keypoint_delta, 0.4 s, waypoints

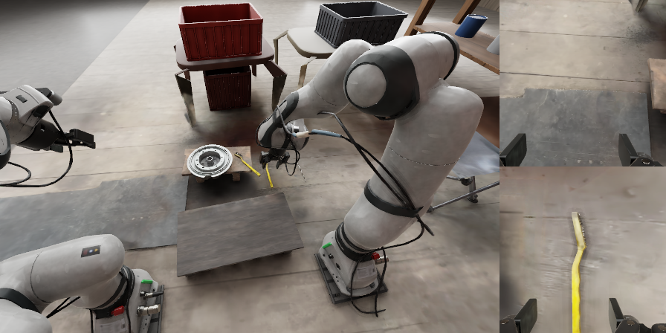R 103 770 619, -20 98 -3, 97 20 15, 71. L -522 426 418, -7 87 48, 99 -1 16, 89. Camera 821, 0 78 63, 100 0 0

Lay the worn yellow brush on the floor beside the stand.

R492520499533507504465493493
